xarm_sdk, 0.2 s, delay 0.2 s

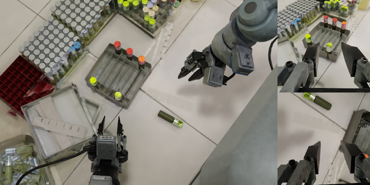R 221 -133 121, 25 40 -88, 75 50 44, 34. L 294 93 190, 52 -72 -47, -81 -59 0, 34. Camera 131 192 1108, 16 -21 -96, -79 -62 0
right.set_servo_cartesian([221.2, -133.3, 120.6, 153.4, -9.9, 128.8])
right.set_gripper_position(282)
left.set_servo_cartesian([294.5, 92.7, 190.2, 179.8, -62.1, -53.8])
left.set_gripper_position(282)

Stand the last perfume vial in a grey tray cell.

right.set_servo_cartesian([207.9, -111.9, 106.4, 157.5, -3.4, 138.8])
right.set_gripper_position(287)
left.set_servo_cartesian([284.0, 133.5, 191.4, 179.6, -62.8, -56.9])
